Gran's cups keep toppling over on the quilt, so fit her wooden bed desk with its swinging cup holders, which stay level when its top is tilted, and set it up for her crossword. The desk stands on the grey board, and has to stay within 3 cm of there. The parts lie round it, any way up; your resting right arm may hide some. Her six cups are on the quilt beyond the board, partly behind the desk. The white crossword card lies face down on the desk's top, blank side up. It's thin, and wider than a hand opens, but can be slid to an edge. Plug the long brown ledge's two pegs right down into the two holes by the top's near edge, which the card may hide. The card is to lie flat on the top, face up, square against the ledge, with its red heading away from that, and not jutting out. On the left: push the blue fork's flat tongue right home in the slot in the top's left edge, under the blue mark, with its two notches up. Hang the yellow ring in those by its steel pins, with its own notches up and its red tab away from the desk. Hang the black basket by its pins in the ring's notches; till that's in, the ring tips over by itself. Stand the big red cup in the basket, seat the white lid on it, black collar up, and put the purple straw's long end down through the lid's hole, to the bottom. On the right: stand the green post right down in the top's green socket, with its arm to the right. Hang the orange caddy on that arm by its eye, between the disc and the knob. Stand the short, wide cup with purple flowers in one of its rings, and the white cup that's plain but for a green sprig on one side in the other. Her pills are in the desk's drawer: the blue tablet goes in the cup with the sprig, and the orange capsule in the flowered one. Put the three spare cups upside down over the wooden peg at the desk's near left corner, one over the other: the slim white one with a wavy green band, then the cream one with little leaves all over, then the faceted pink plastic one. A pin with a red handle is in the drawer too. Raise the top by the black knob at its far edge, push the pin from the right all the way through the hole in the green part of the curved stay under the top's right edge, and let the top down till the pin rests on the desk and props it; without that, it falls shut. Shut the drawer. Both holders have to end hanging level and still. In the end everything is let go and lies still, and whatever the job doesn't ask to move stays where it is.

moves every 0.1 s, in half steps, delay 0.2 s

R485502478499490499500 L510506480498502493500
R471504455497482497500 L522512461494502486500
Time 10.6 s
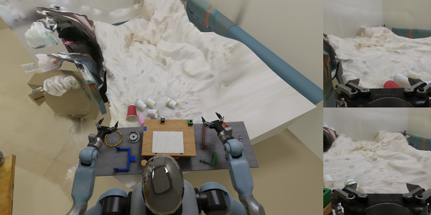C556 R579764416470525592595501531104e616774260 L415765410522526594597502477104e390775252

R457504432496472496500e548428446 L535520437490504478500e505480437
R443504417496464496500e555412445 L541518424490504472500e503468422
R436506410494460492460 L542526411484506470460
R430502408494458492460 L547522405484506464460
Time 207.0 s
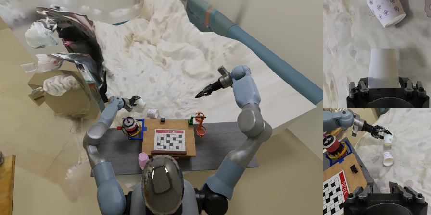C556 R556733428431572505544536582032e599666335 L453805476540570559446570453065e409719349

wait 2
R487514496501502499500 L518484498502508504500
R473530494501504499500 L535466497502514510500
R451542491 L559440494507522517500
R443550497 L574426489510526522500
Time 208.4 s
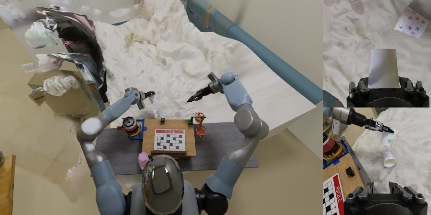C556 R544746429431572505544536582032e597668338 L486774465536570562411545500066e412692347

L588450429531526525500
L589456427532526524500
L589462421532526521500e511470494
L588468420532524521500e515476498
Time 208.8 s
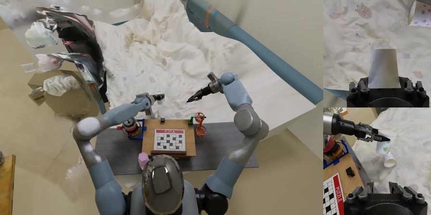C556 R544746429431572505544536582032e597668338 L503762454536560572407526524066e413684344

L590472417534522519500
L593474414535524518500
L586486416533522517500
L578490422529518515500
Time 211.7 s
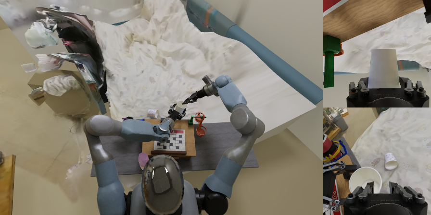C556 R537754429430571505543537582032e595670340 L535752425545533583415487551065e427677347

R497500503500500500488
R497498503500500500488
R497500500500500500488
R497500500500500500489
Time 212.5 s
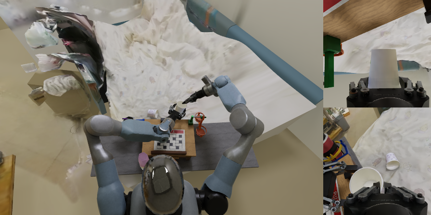C556 R536754429429570504542538582006e594670341 L535752425545533583415487551066e427677347

R500500503501502499495
hold
R501500501500500500504
hold
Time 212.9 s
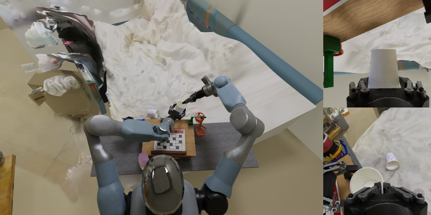C556 R535754429429571505543537583005e594670341 L534752426545533583415487551065e427678347

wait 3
L499500499500500500518
L499500499500500500518
L499500501500500500514
L499498501
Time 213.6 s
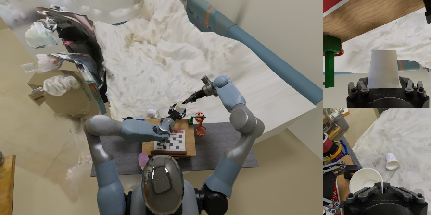C556 R536754429429571505543537583004e594670341 L535752425545533583415487552079e427677347

hold
L496498502
L497498503
L488492484
L478484464
L472480453
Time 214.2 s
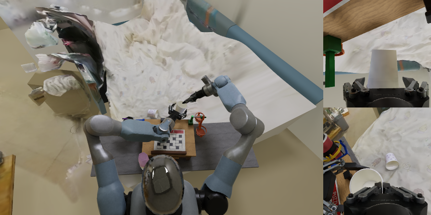C556 R536754429430571505543537583004e594670341 L534752424545533583415487552082e425677346

L475482450e459494482
R521492503501500499500 L484490470e471504490
R543484506503502497500 L495498488
R572472513508502494500
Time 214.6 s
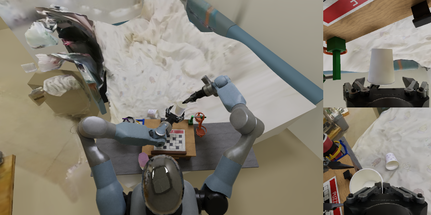C556 R538753429430571505543537583004e595669340 L530748416545533583415487551082e421675344

R584466514511502491500
R598472507512504484500
R603480499513502479500
R592498481511502475500
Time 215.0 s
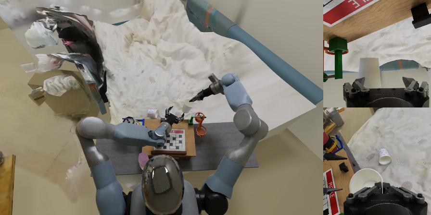C556 R553750431436576510546529584004e598667336 L529748416545533583415487552082e420675344

R580516467510502471500
R551526457504500477500e527474452 Le492512503
R532526459501500484500e526484459 Le492514503
R510516474
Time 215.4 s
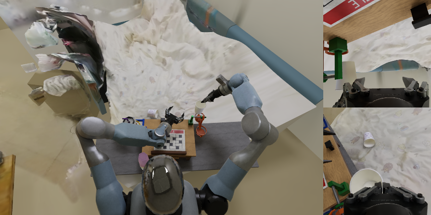C556 R570752426452586516551513585004e601662329 L529748416545533583415487551082e419676344

R499502489
hold
hold
hold
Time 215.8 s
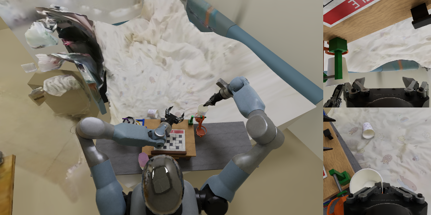C556 R571754423454587516552512585004e604661325 L529748416545533583415487551082e418677344

hold
R499514501499500504500
R495528503498500509500
R496536502497500506500
R496532502
R496516502
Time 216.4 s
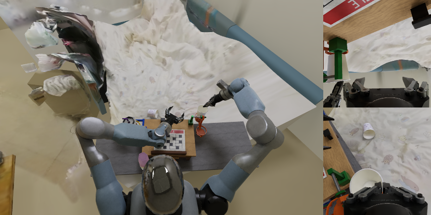C556 R571759423451586515552515584004e605663326 L529748416545533583415487551082e418677344

R496518499
R497518500
R496522499
R496512499
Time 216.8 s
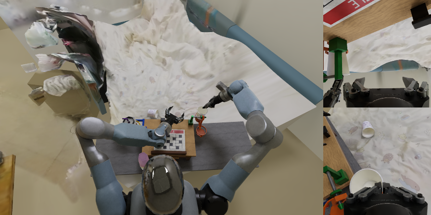C556 R571762423451586515552515584004e605664327 L529748416545533583415487551082e418677344

R496510499
R494512500
R496516499
R496516499
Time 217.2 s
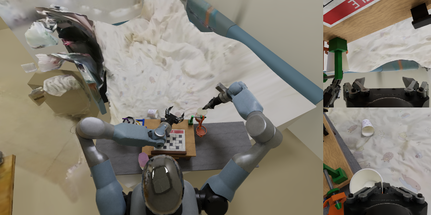C556 R571765423451586515552515584004e606665328 L529748416545533583415487551082e418677344

R496512499
R496506499
hold
hold
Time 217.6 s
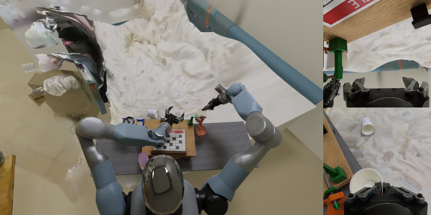C556 R571767423451586515552515584004e606666328 L529748416545533583415487551082e418677344

hold
R499502501501500501514
R499500501501500501514
R499500499500500500511
hold
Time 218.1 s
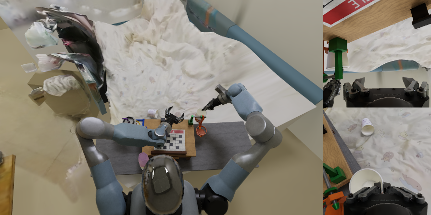C556 R571767423451586515552515584014e606666328 L529748416545533583415487551082e418677344

hold
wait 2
R508478497 L486498485493498502500
R519460493 L471494469487496502500
R531450495 L456484453482496502500
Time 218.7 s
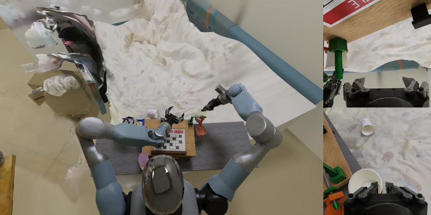C556 R571766422451586515551515585017e606665327 L528749415544535582415488551082e416676342

R534450495 L447484442478496504500
R519452512503502494500 L440478435475496504500
R502454528504504487500 L438478431472494504500
R458478535505496486540 L440476435473494503500e431494439
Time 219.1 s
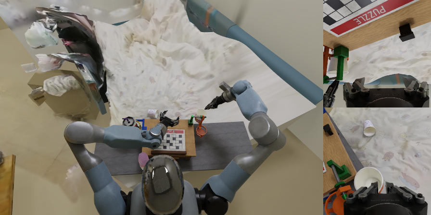C556 R576757422452586515552514584017e605662326 L517748404540550577413494549082e406673334

R423502535508490488540 L446476438477496501500e437502444
R402530525507486490540 L453480450482496502500
R399544517505484491540 L464484460486496504500
R399552511504484493539e467514537 L482488481493498502500
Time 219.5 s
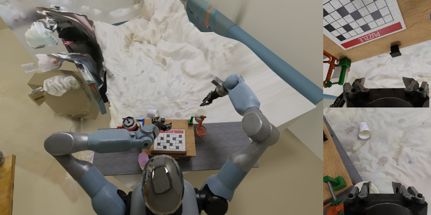C556 R563755429459590518549505587057e598660330 L505745392535565568411500546082e395671323

R400556513505484494526e469518537 L496492496
R401560511507486495512
R401560511507486495500
R403562510504486496500
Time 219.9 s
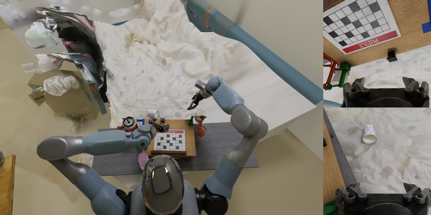C556 R542767433463591519539497592096e589663338 L503744389534567566411501545082e392670320

R403564512507488495500
R407566516507490495500
R409566512507490495500
R410566516510492495500e460546542
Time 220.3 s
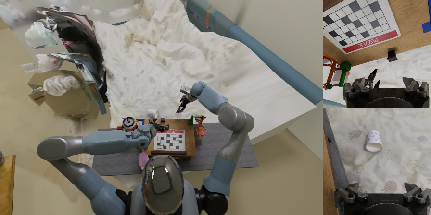C556 R523780436465591520531491595096e579668346 L503744389534567566411501545082e392670319

R410566519510492495500e464554540
R410570519507494495500
R412570520510496495500
R421566523510496495500
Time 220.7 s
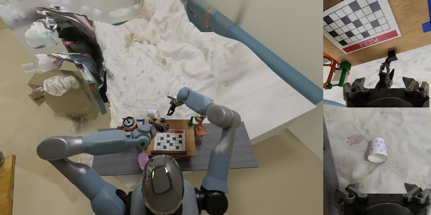C556 R507792440467591524526484595096e571676353 L503744389534567566411501545082e392670319

R425566521510498495500e461568532
R440554522508500497500e474566525
R447546514506500500500
R474522511
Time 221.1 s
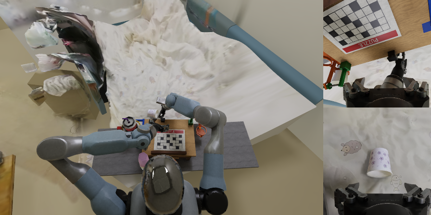C556 R492805444469590530524477594096e562686359 L503744389534567566411501545082e392670319

R493508505
R503498505
R503498505
R502500504
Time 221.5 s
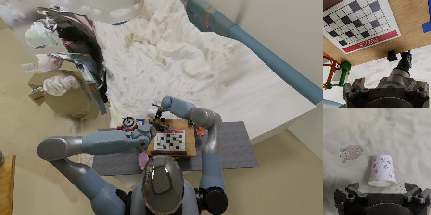C556 R489807445469590532524475594096e559691361 L503744389534567566411501545082e392670319

R503500503
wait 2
R496520510
R488538519
R484548518
R487544518e493558510
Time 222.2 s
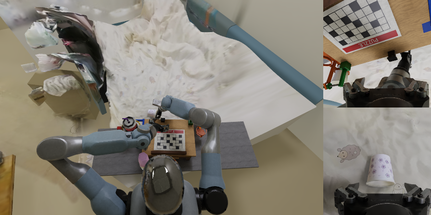C556 R488811447470590532524475594096e558694361 L503744389534567566411501545082e392670319

R492530515e506548508
R492520509
R498508509500502503494
R499502504500500500494
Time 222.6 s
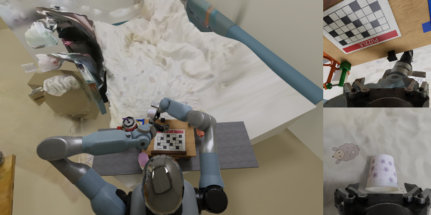C556 R486817449470590532524475594096e556702363 L503744389534567566411501545082e392670319

R497500500500500500488
R499498501500500500488
R500500500500500500488
R500500500500500500488
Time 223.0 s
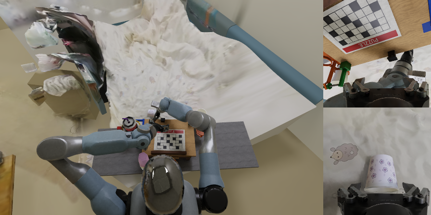C556 R486818449470590532524475594084e556703363 L503744389534567566411501545082e392670319

R500500500500500500488
R500500500500500500488
R500500500500500500488
R500500500500500500488
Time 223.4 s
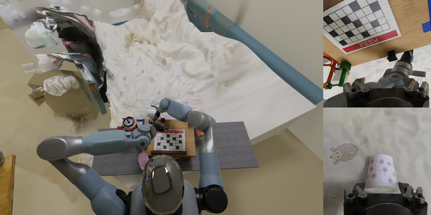C556 R486818449470590532524475594070e556703363 L503744389534567566411501545082e392670319

R500500500500500500494
R500500500500500500494
R500476500500500500494
R500454500500500500504
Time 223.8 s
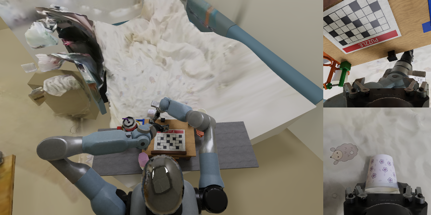C556 R486818449470590532524475594069e556702363 L503744389534567566411501545082e392670319

R499438504
R500440503e521474495
R500466500e518490498
R499488499
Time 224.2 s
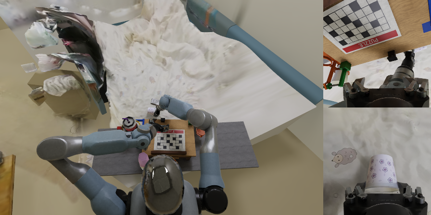C556 R486808449470590532524475594069e557698362 L503744389534567566411501545082e392670319

R498502496
hold
hold
hold
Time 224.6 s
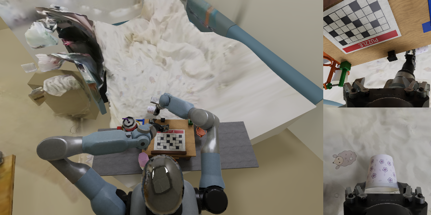C556 R486806449470590532524475594069e560695362 L503744389534567566411501545082e394669320

R521482500503500497500 L510510480493494502500
R541462502507500493500 L519518461488488505500
R564434504509500487500 L530512433481486507494
R572424500510500482500 L531506415475486507494
R579416498513498482500 L530494406471486506488e553470518
R582416495513496482500 L524492401466486508488e546478517
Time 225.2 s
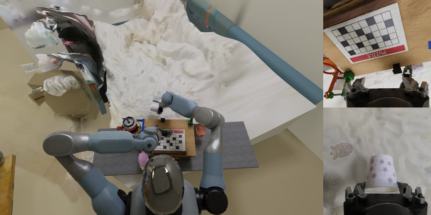C556 R499794450478590538521466592069e566685358 L507748373523580555406504534077e403663324

R586418494512496481500 L520506400462484506488
R585418492512496481500 L514520403458484508488
R586418491510496480500 L508546416457482509488
R587418490510494480500e514422445 L505568429457480509488
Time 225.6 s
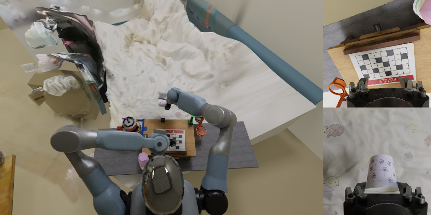C556 R516777449489588545513456589069e573670349 L510751352513594531402506521061e413660329

R586418488512494481500e510422441 L498586445460480512491
R589418488512494478500 L496590459465482512495e552522544
R588422485510492480500 L496580472474486511500e544520534
R587420484510490480500 L493566483481488510500
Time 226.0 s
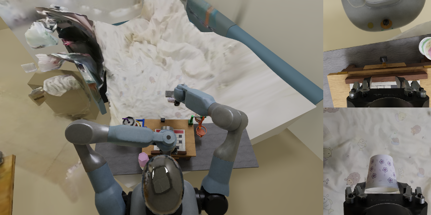C556 R532762448499586551504449586069e576658340 L511765341504600509400504508051e421662335

R590422481509490478500 L497538492488494505500
R587422478509488478500 L499514499
R588424477510488477500 L500502500
R589426475510488477500e516456425
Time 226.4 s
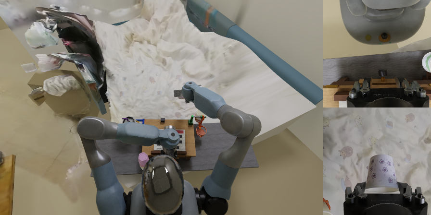C556 R549746445508581557488443582069e581648327 L510773340500600500400500503050e426665340

R588428471509484478500 L497502497e505490494
R593428468509484475500 Le505488494
R591430464509484475500
R587432463507482474500
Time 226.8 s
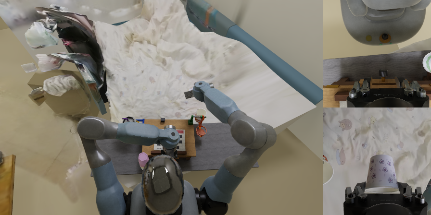C556 R568731440515575565470441575069e585641312 L510773339500600500400500503050e426665339

R590434460507480474500
R590436457507480474500
R589438451506478473500
R589440448505474470500
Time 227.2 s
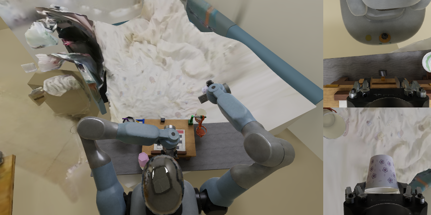C556 R588716432519567572445447564069e592637293 L510773339500600500400500503050e427664339

R588444444505472470500e547514400
R587448439505470470500e552524397
R580456435505466470500
R578460431505466467500
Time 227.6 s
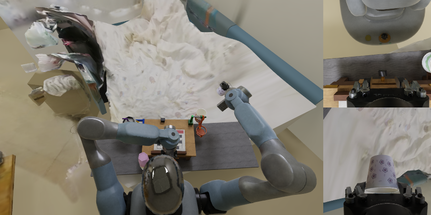C556 R603705423518560578424459550069e598639276 L510773339500600499400500503050e427664339

R570474428504464469500
R560480427504462469500
R548496425503460470500
R537502426503458470500
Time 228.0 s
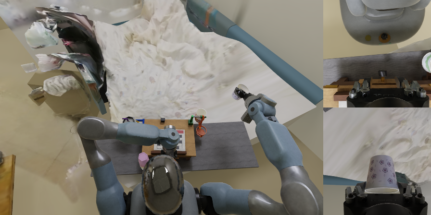C556 R618698409510554583405480525069e607647256 L510773339500600499400500503050e427664339

R518524423504454471500
R503540419505448470500
R471568428503448476500e510548444 Le504492496
R450578439502452483500e502532464 Le504492496
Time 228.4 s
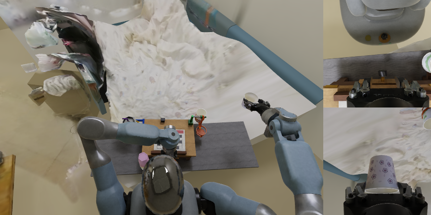C556 R621704393490551585401507485069e614660240 L510773339500600499400500503050e427664339

R431590454499458489500
R425586470500464494500
R414588482499468499500
R413584489499472501500
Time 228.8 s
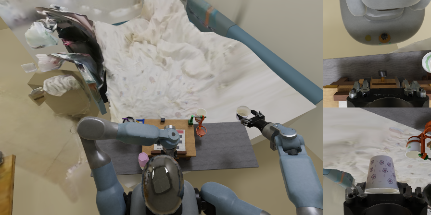C556 R609718385473552581410516460069e616667236 L510773339500600499400500503050e427663338

R408584495497476506500
R408582501498478509500
R407582505498480509500e536514553
R407580508498482509500e537516563
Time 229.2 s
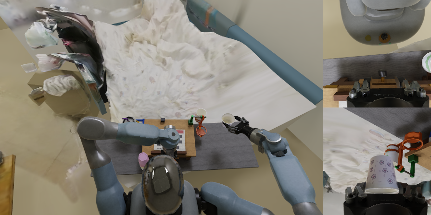C556 R592734385458551575418514444069e622671241 L510773339500600499400500503050e427663338

R408578509496482510500
R410572513496484513500
R427558515496488510500
R440546510498490509500
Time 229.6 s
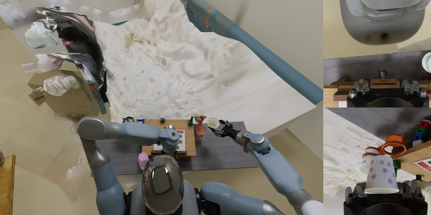C556 R574749388446549568424508435069e630677252 L510773339500600499400500503050e427663338

R468524506499494504500
R490508502
hold
hold
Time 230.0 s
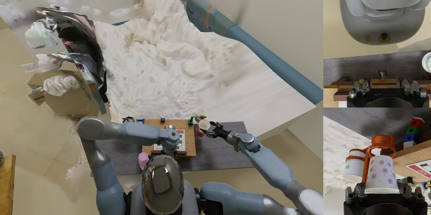C556 R566755389441547565428504431069e635683260 L510773339500600499400500503050e427663338

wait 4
R499514501498500509500
R497528503498500517500
R501536501498502511500
R503536500
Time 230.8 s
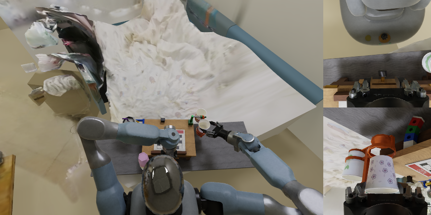C556 R566757389438544565428500431069e636685261 L510773339500600499400500503050e427663338

R500528500
R500526500
R501520501
R501510501
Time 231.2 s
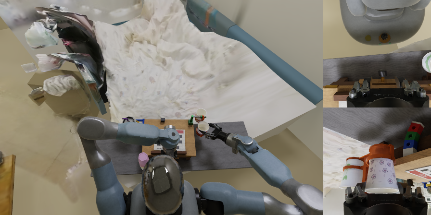C556 R566763389438544565427498431069e637687264 L510773339500600499400500503050e427663338

R500510500
R500512500
R500516500
R501516501
